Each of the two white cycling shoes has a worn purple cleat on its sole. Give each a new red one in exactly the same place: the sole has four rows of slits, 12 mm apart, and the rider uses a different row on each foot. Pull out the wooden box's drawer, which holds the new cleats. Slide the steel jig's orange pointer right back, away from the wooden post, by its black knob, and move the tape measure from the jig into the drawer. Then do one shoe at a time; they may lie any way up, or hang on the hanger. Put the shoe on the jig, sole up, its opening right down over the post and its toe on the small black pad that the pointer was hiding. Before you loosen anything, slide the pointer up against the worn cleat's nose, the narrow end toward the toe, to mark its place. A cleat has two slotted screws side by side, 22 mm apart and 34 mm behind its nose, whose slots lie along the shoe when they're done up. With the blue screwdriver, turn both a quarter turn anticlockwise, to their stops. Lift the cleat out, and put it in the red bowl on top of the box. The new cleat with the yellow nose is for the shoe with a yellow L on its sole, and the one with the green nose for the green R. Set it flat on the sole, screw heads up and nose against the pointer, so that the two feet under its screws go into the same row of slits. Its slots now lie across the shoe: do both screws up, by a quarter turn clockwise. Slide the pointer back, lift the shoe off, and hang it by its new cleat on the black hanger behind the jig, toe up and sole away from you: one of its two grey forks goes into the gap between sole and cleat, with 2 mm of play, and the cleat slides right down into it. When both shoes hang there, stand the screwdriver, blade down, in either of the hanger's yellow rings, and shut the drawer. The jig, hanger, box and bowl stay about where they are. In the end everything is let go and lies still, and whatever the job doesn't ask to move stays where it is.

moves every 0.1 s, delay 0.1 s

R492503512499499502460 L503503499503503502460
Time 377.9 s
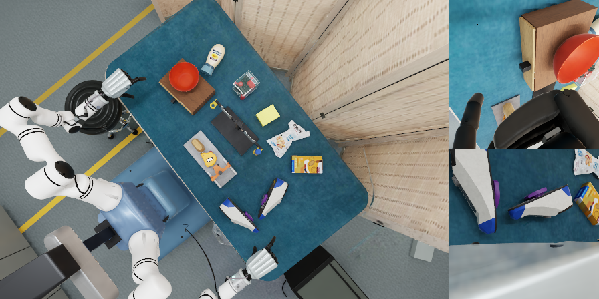C587 R539763164512581558570451553096e483695106 L407766332565575488566452559096e336698295

R484505525497498504460 L507506499507507505460
R479506533497497506474 L509507498508509506471
R487503520499498504494 L505505499504505503491
R487503520499498504500 L505505499504505504500
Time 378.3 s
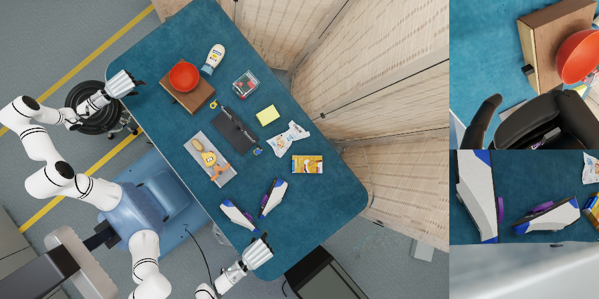C587 R534765173507583555570457557051e485694107 L409768332560579489572452549048e338699296

R484505525497498504500 L507507498507507505500
R479505534498496506500 L509508498508508506500
R487503522500498504500 L505505498505505503500
R487503521499498504500 L505505498505505503500
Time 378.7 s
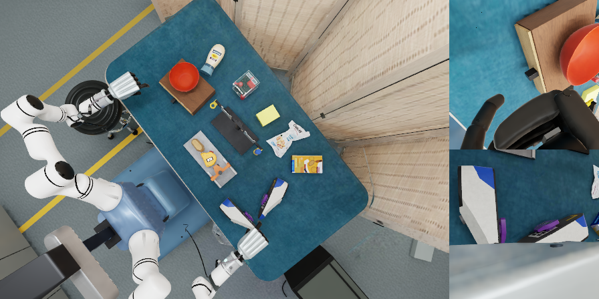C587 R528767182501585552571463560049e488694110 L412770332554583492579452539046e340700297

R484505526497498505500 L506507498506507505500
R478505534498496506500 L509507498507509506500
R485503522500498504500 L505505499505505504500
R486503521499498504500 L505505499505505504500
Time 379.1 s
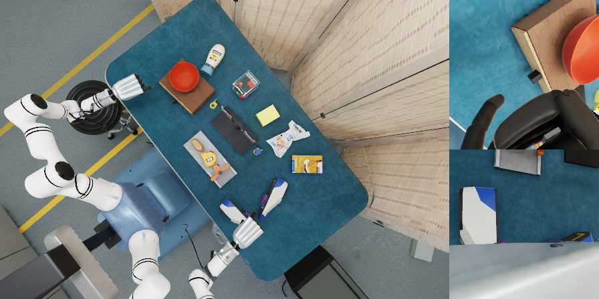C587 R522769192494587549570469564049e491696113 L414772331549587494585454527046e342700298

R484505526497498505500 L507507498506507505500
R478505535498497506500 L509508498508509506500
R485503522500498504500 L505506498505505504500
R485503522500498505500 L505505498505505504500
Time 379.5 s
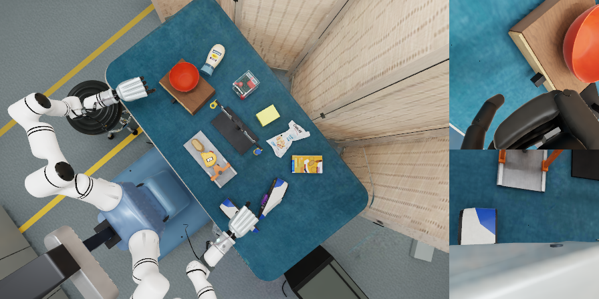C587 R517771201488589545570476567049e494699119 L417774331543590498589458515046e345701300

R483505526497498505500 L507507498506507505500
R477504535498496506500 L509508498507508505500
R485502522500498504500 L505505499505505503500
R486503521499498504500 L505505498505505504500
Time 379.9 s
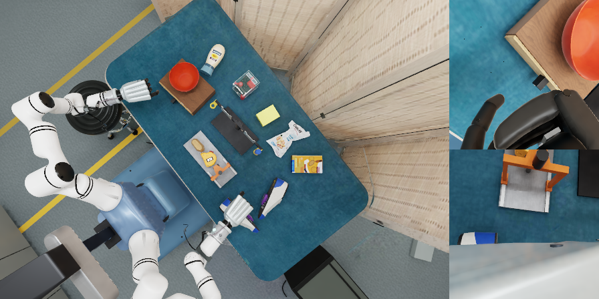C587 R511773211481589541569482570049e497702126 L419776330538593503592462504046e348701301

R484506526497498504500 L506507499507507506500
R478504534498496505500 L508508498507509506500
R485502522499498504500 L504505500505505504500
R486502521499498504500 L505505499505505504500
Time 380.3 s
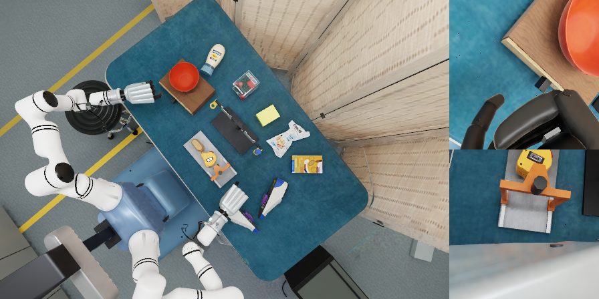C587 R505775220475589537568489572049e500706136 L422779330532594508595468493046e351701302

R484505526497498504500 L507507498506507505500
R479505533497497505500 L508507498508509506500
R487503521499498504500 L505505498505505504500
R488506520499498503500 L506506498506506504500
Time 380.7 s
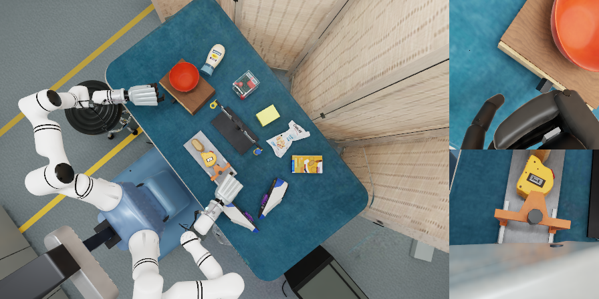C587 R498777230469589533566495575049e501708147 L424781329527595513595475482046e354701303

R486511524497498504500 L509509498509510507500
R486508521498498503500 L508507498507508505500
R494512510 L508508499508508506500
R499520502 L510510498510510508500
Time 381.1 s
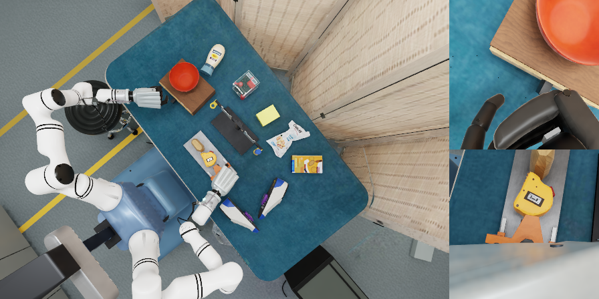C587 R494780238464588530565500576049e501709154 L427783329522595521594485470046e358700304

R499515500 L513511497511512509500
R499506499 L512511498512513509500
L511511499512513509500
L512511498512512509500
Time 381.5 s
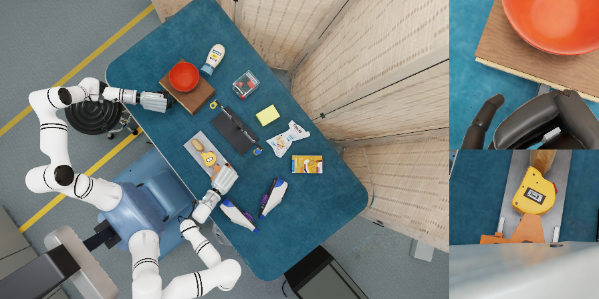C587 R494785238464588530565500576049e500712155 L432788328516593533588502453046e364699305

L511512498511512508500
L511513497510511508500
L508517499508508506500
L505517498505505504500
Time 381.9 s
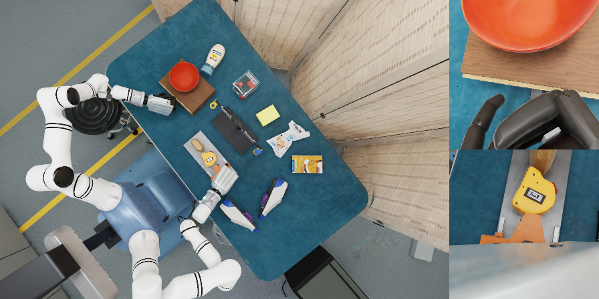C587 R494785238464588530565500576049e500712155 L437792327513588545579519442046e371698306

L501515499503503503500
L501512500
L500510500
L499509499
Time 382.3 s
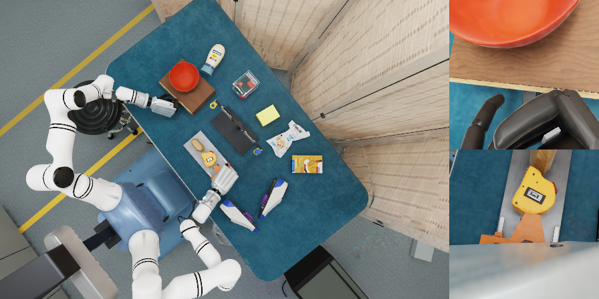C587 R494785238464588530565500576049e500712155 L438798327512587548576523440046e373702305

L499509499
L499508500
L499508499
L499507500
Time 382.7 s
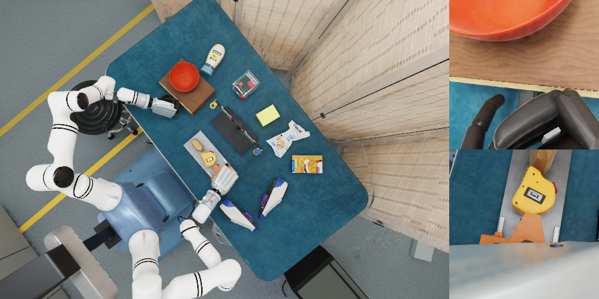C587 R494785238464588530565500576049e500712155 L438801327512587548576523440046e373706304

L499505499
L500502500
hold
hold
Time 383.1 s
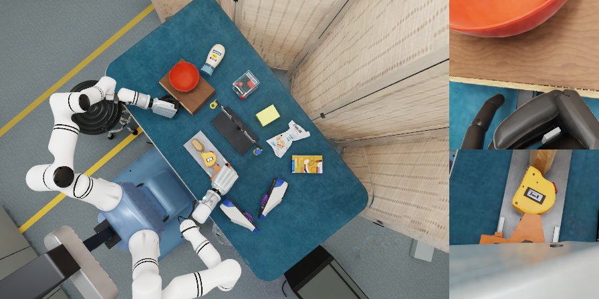C587 R494785238464588530565500576049e500712155 L438802327512587548576523440046e374707303

hold
L499501499500500500460
L499500499500500500460
L499500500500500500486
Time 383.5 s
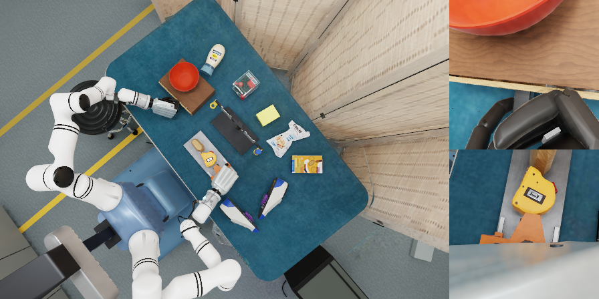C587 R494785238464588530565500576049e500712155 L438803326511587548576524439016e374707303

L501498501500500499489
L501498501500500499489
L501498501500500499489
L491498491
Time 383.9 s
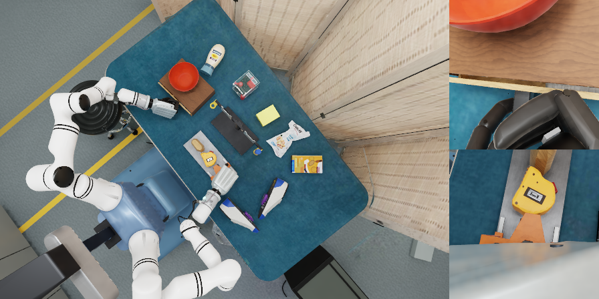C587 R494785238464588530565500576049e500712155 L437803326511587548576524439015e373707303

L480499480
L483499482
L483499482
L479498478
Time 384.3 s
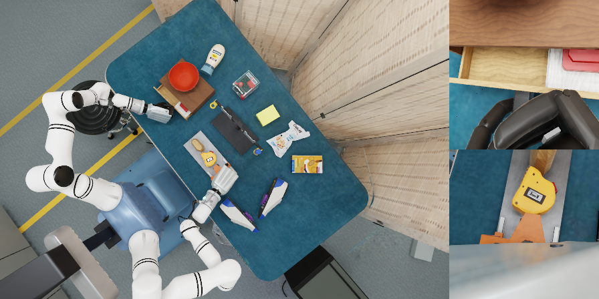C587 R494785238464588530565500576049e500712155 L431803320512587548575524439015e368705304

L482499481
L484499483
L483499482
L483500481
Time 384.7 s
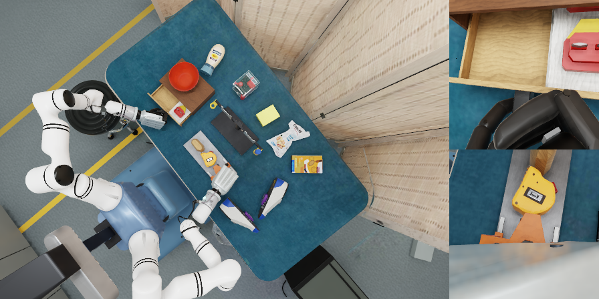C587 R494785238464588530565500576049e500712155 L423803312512587549576524439015e363703304

L490500489
L492500490
L491499490
L491499489
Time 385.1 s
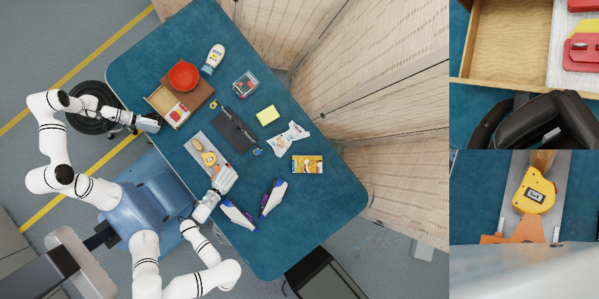C587 R494785238464588530565500576049e500712155 L418803308512587548576523439015e359702304

L493499491
L494500492
L495500493
L495500493
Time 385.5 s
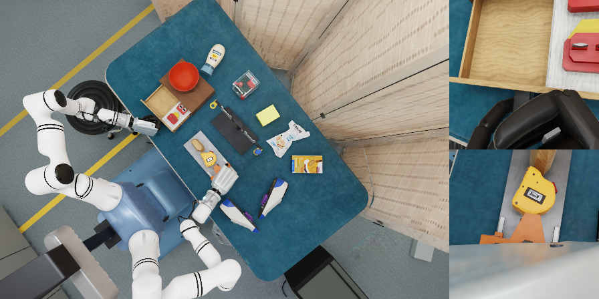C587 R494785238464588530565500576049e500712155 L415803305512587548576523439015e357702303

L494500493
L495499493
L497499495
L499500497
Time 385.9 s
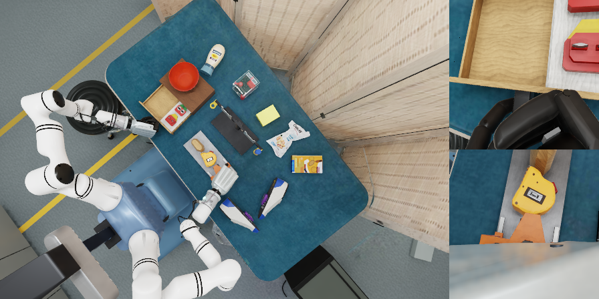C587 R494785238464588530565500576049e500712155 L414803303512587548576523439015e355702303

L500500498
L500500498
L500500498
L500500498
L500500498
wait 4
R500500500500500500460
R500500500500500500460
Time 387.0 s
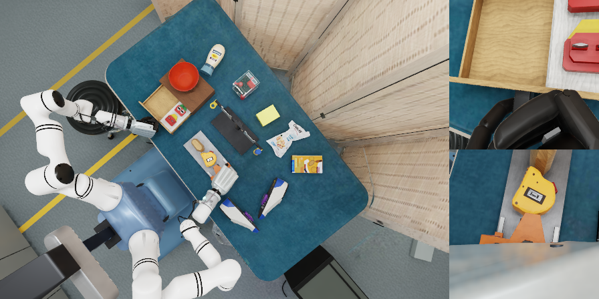C587 R494785238464588530565500576035e500712155 L413803303512587548576523440015e355702303

R500500500500500500482
R499499501500500500486
R500499501500500500486
R500499500500500500486
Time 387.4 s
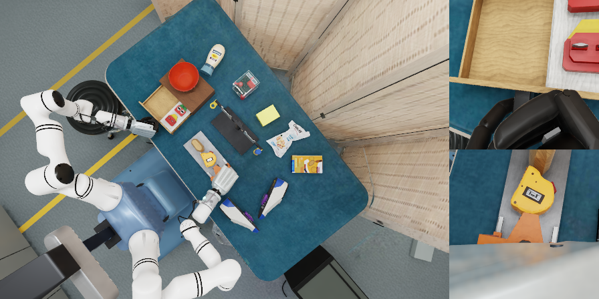C587 R494785238465589530565500576018e500712154 L413803303512587548576523439015e355702303

R505499494
R510500488
R508500491
R508500491
R509500490
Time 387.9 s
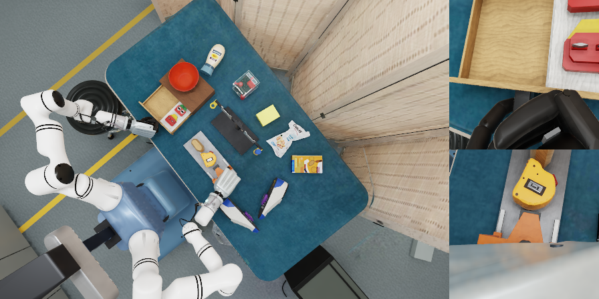C587 R497785235464588530565500576018e501711151 L413803303512587548576523439015e355702303

R509500490
R506500494
R505499494
R506499494
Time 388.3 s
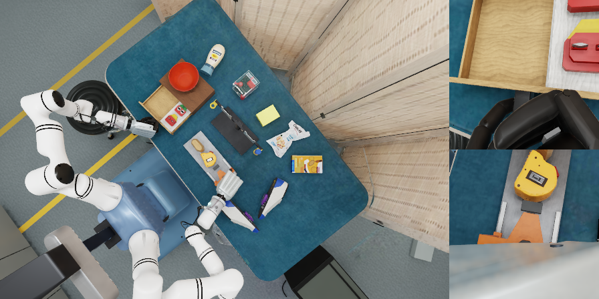C587 R499785232464588530565500576018e501709148 L413803303512587548576523439015e355702303

R506500493
R506500494
R506500494
R505499495
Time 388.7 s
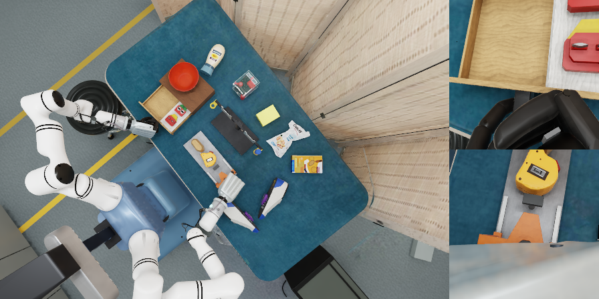C587 R501785229464588530565500576018e501707145 L413803303512587548576523439015e355702303

R504499497
R502500498
hold
hold
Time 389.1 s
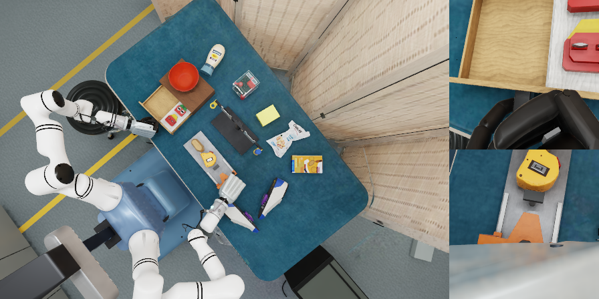C587 R502785228464588530565500576018e501707144 L413803303512587548576523439015e355702303

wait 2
R501499500500500500540 L500500500500500500536
R501499500500500500540 L500499500500500500536
R504487492498500497540 L504480498499498500522
R506476484496500495540 L507462498498496501506
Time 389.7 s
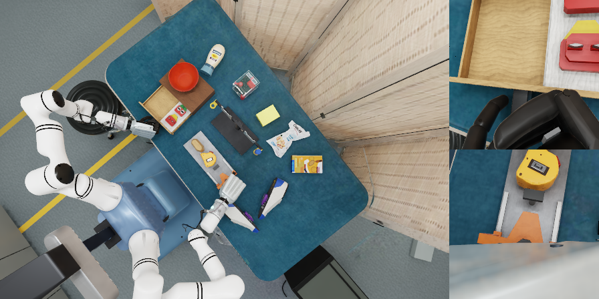C587 R502784228465589529565500576047e502706144 L414801302512587547576522439038e355700303

R511483476494500492539 L519464497495492501500
R513496469492500490523 L525476495493489501500
R511503469492500491509 L524485493493490501500
R511503469492500491500 L524485493493490501500
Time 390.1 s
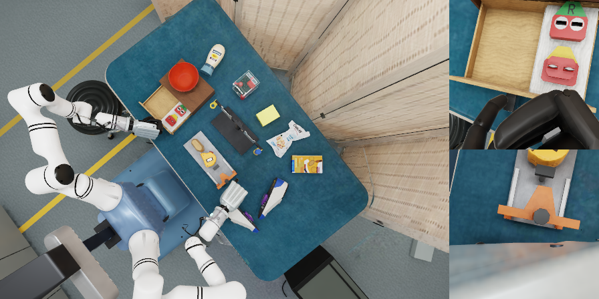C587 R506779218476595521564500577088e502700141 L421789299507591541583518447039e356689305

R512503468492499489500 L527483492492488501500
R510503472493500491500 L524484493493490501500
R508502474492500491500 L523485492492490501500
R507501473491500489500 L526484492491488501500
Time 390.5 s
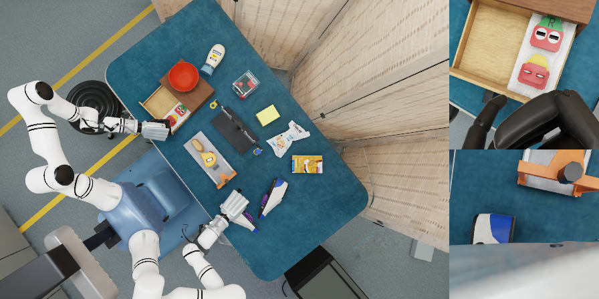C587 R510780206489599509563500578089e502700138 L431782295500595532589514458039e359685305

R504502478493500492500 L524485491492490500500
R502502480493500492500 L524488489492490501500
R503500478491500489500 L527489487490487502500
R500502483493500492500 L523491488491490500500
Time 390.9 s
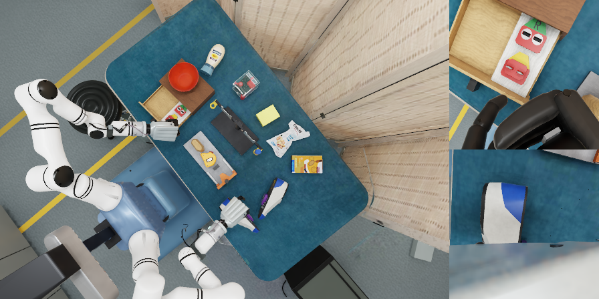C587 R513780196505600496562500578089e501703138 L441777292495598522595512471039e365683306

R497501485493500492500 L523495486492490500500
R498499482491499488500 L527497483490487501500
R497501488494500493500 L522496484492491500500
R497501488494500492500 L520501485493491500500
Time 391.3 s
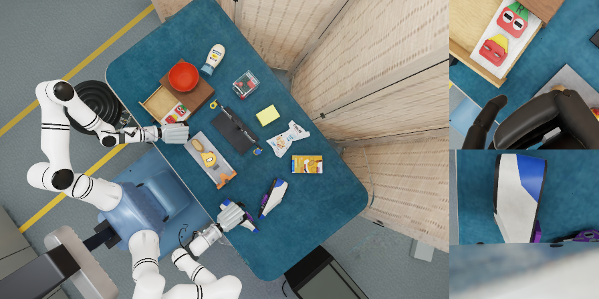C587 R512780190519597485561500579089e499711140 L451774286492599508598509485039e378684306

R499499483491500488500 L524505481490488501500
R497502487493500492500 L521502484493491500500
R498502496498500498500 L519506485494491500500
Re496503490 L520510483492489501500
